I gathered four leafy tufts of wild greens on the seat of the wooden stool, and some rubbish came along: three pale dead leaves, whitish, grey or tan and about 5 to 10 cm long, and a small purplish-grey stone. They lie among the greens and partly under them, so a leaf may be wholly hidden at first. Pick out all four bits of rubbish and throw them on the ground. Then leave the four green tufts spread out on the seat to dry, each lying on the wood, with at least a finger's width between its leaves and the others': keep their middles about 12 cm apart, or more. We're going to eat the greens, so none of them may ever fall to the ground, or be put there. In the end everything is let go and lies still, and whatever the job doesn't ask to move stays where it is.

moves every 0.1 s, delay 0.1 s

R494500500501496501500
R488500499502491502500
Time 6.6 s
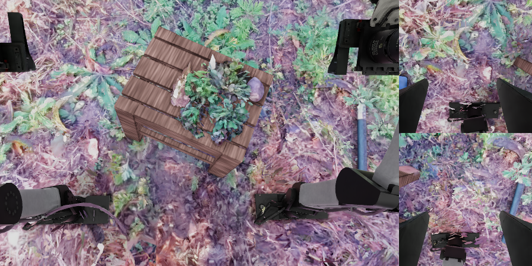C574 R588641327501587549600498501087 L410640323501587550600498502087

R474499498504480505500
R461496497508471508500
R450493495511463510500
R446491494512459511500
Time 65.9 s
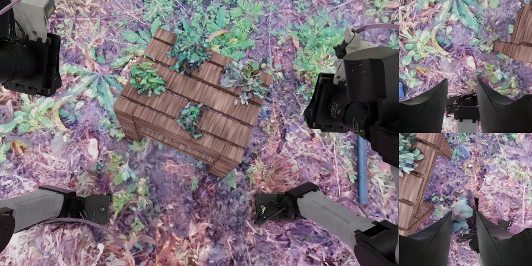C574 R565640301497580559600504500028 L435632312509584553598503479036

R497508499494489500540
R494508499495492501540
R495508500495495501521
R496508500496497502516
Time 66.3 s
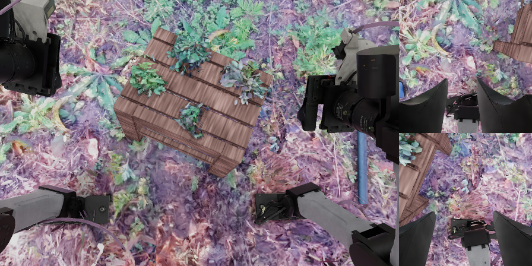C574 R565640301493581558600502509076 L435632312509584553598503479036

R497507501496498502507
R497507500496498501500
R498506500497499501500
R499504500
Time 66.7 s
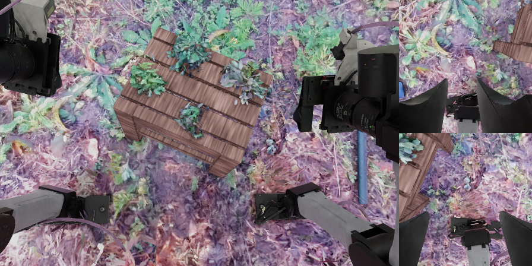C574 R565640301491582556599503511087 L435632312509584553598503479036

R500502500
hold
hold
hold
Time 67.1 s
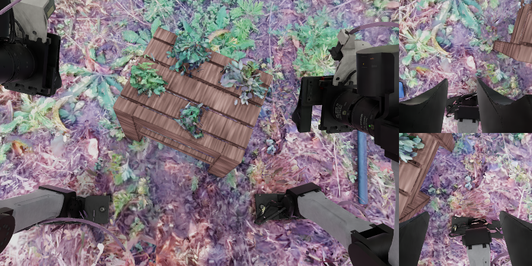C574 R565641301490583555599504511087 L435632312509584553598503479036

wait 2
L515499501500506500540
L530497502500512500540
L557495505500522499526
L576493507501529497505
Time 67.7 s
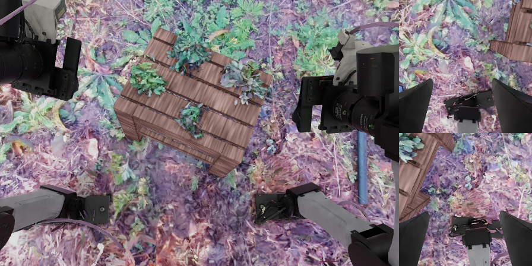C574 R565641301491583556599504511087 L441632312513584552595503470076

L584493506500532497500
L585492506501533496500
L565493504501526496500
L546494501501520497500
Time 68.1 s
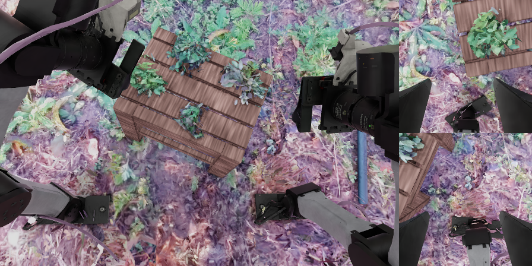C574 R565641301491583555599504511087 L466631316531584544581501441079

L525494499501512498500
L514495497501508499500
L507497497500505499500
L506498497500505499500
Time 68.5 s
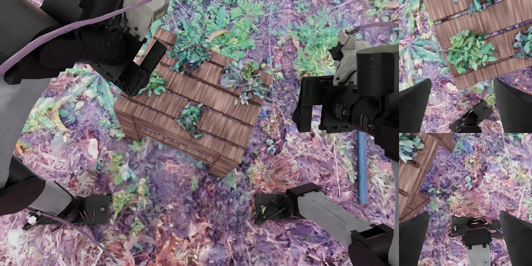C574 R565641301491583555599504511087 L474629317537583542575500433079

L506499497500504500500
L505499498500504500500
L505500498500503500500
L503500499
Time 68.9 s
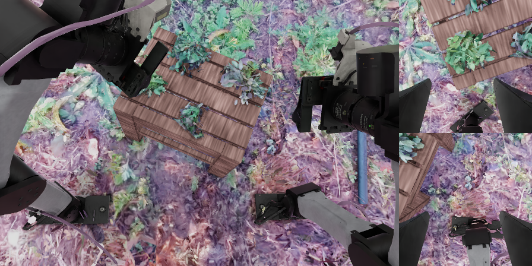C574 R565641301491583555599504511087 L474629317538583541573500432079

L502500499
hold
hold
hold
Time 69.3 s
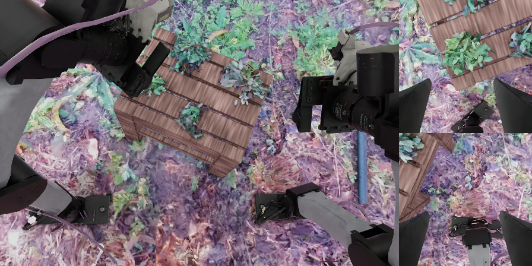C574 R565641301491583555599504511087 L475629316539583540572500431079

hold
L502513501498500502500
L504525502495500505500
L505541504491499509500
L506547506490499511500
L506547508491498510500
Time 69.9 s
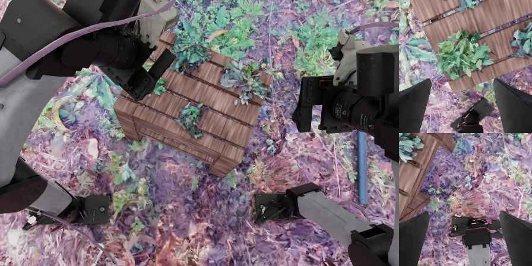C574 R565641301491583555599504511087 L477636316535587535571499430079

L505543508492498509500
L502532506495498506500
L501525505498498504500
L499517504499498503500
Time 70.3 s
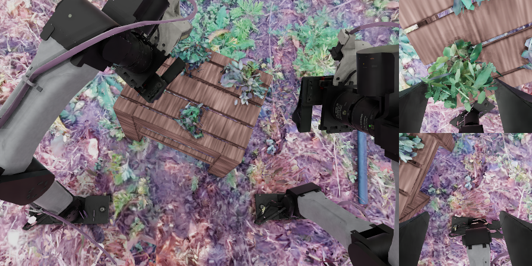C574 R565641301491583555599504511087 L479648318529592526571498429079

L497512502500498502500
L498507502500498501460
L497506501500498502460
L496503501501498501460
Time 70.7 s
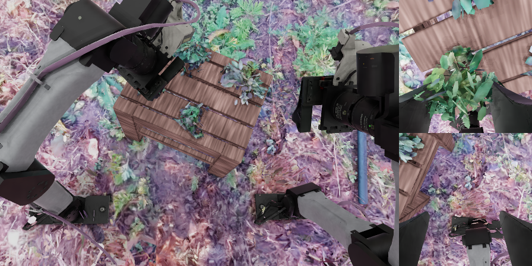C574 R565641301491583555599504511087 L479651319528593525571498429057

L496503501501498501460
L497503501501498501460
L497500501501498501460
L497493501
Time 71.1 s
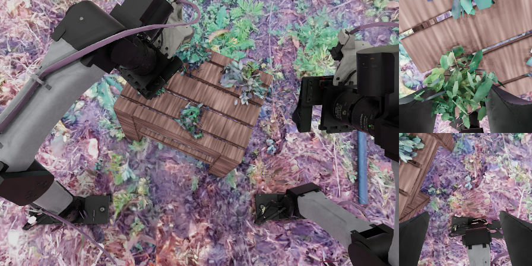C574 R565641301491583555599504511087 L479652319528593525571498429052

L497486501
L498486501
L502491504
L502498503
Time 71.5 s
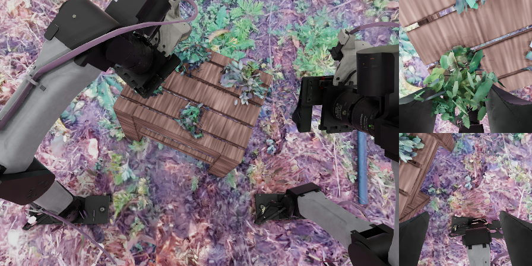C574 R565641301491583555599504511087 L478649318527593527571500430052

L503499502
L503499502
L503499502
L502499502
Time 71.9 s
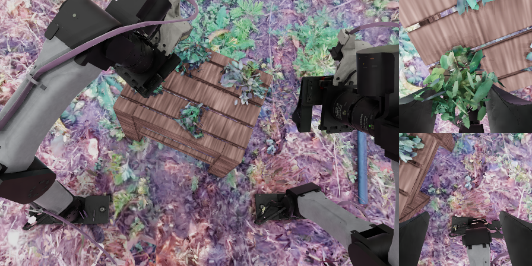C574 R565641301491583555599504511087 L478649319526593527572500430052

L501498501
hold
hold
hold
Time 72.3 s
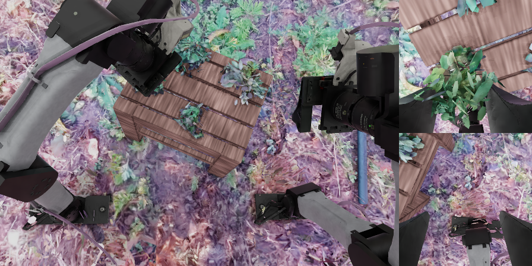C574 R565641301491583555599504511087 L479648319526593527572500430052

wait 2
L493501493
L485501487
L484506486
L487505490
L492503494
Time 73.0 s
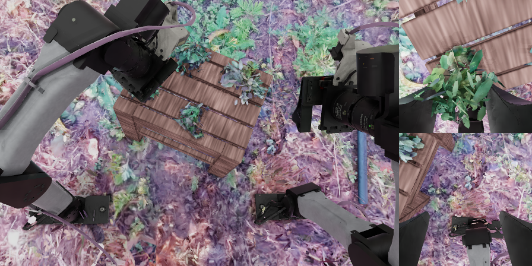C574 R565641301491583555599504511087 L476650316525594525572500430052

L494503496
L496501498501500499531
L496500498501500499531
L496499498501500499525
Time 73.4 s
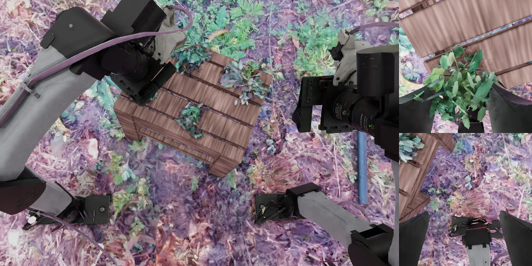C574 R565641301491583555599504511087 L476652315525593525572500430069

L496499498
L496498498
L497498499
hold
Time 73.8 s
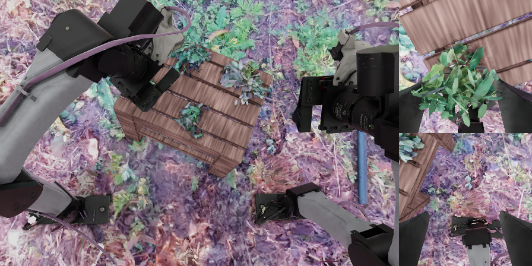C574 R565641301491583555599504511087 L475651315526593526572500430082

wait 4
L495489494502500498500
L488477488504500495500
L480461480507500492500
L474450474508501491500
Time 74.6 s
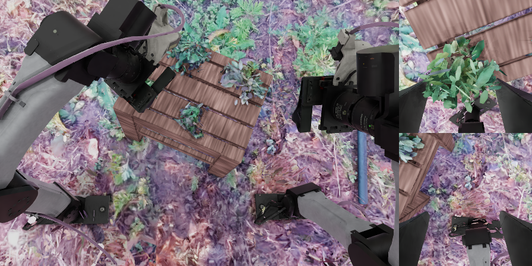C574 R565641301491583555599504511087 L472647313528591529572500431082

L467450477509498491500
L461453484510494491500
L445468493509487493500
L434479500508482495500
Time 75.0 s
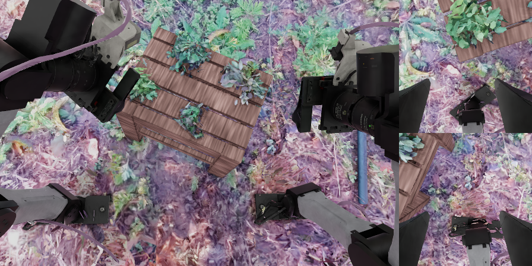C574 R565641301491583555599504511087 L459633306533585541577501436082

L444489500505485497500
L461497499501491499500
L484503499
L497506500497502500500
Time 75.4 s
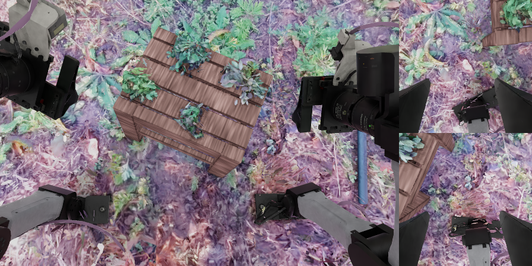C574 R565641301491583555599504511087 L440627306527579555588503453082

L503505498497503500500
L502504498497502500500
L502502498
L502502498
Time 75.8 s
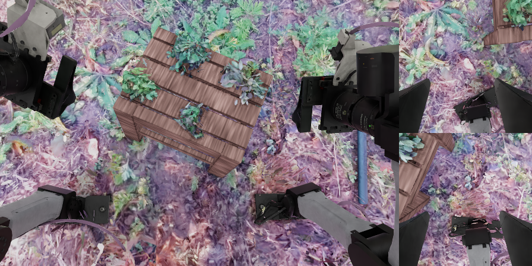C574 R565641301491583555599504511087 L440628306527580554588503452082

L502502500
L501501501
hold
hold
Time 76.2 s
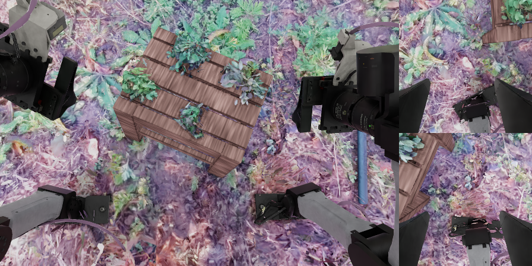C574 R565641301491583555599504511087 L440628306528581552587501451082

hold
hold
hold
hold
hold
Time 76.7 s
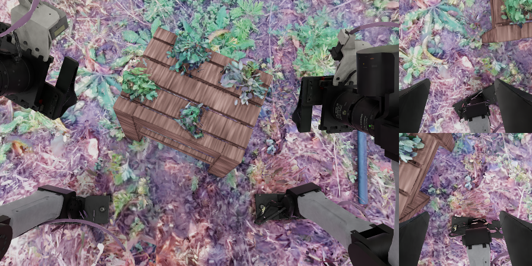C574 R565641301491583555599504511087 L440629306528581551587501451082

hold
hold
hold
hold
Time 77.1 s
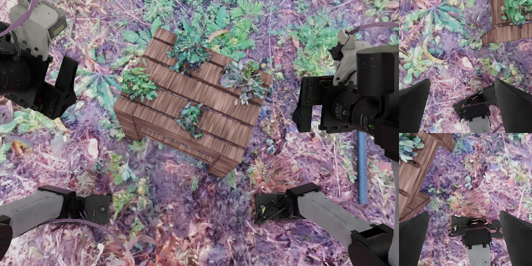C574 R565641301491583555599504511087 L440628306528581552587501451082

hold
hold
hold
hold
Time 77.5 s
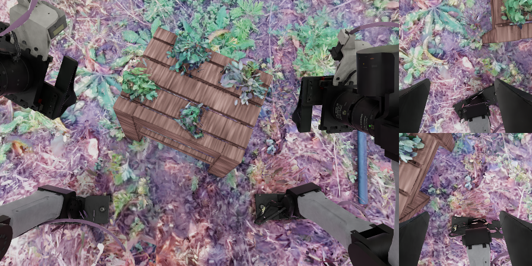C574 R565641301491583555599504511087 L440628306528581552587501451082

hold
hold
hold
hold
